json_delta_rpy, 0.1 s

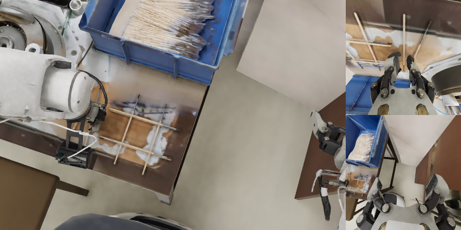R 452 -238 284, 79 13 -60, 16 -99 -2, 120. L 351 249 23, 1 -4 -100, -13 99 -4, 15. Camera 196 -7 996, 22 8 -97, 32 -95 0

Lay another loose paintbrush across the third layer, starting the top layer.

{"left": {"position": {"x": 0.9, "y": -0.1, "z": -1.5}, "grip": 0.14}}
